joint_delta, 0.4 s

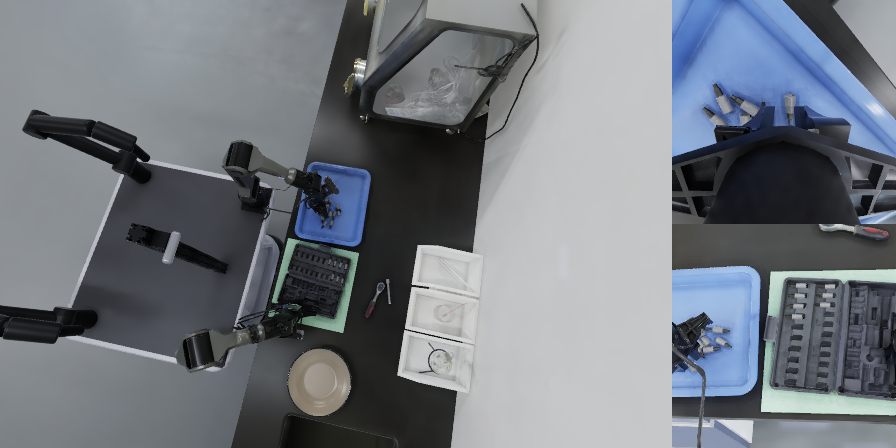R joints 29 103 -55 29 40 94, 267 -75 30, 3 35 -94, 100 5 5, 0. L joints 4 91 -46 -4 49 -38, 256 303 42, 4 -4 -100, -69 72 -5, 17. Camera 400 -88 1337, -4 25 -97, 98 20 1

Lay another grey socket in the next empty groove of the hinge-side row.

R502516503501494504500 L500560499501500499501
